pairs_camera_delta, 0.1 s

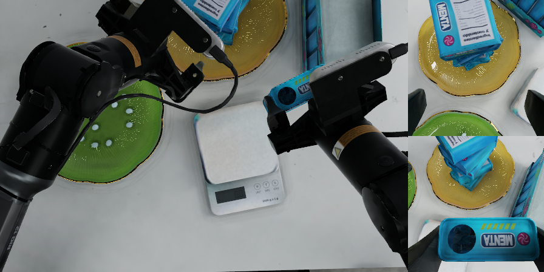R 126 -60 579, -26 -54 80, 89 -45 -1, 79. L -47 -129 604, 35 -34 87, 70 71 -1, 99. Camera 805, -2 0 -100

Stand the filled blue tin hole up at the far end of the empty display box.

R: position x=+25 y=-30 z=-20 rotation rx=+1.6 ry=+0.0 rz=+6.4 grip=-5 | L: position x=+0 y=+0 z=+0 rotation rx=+0.1 ry=+0.0 rz=+0.0 grip=+1
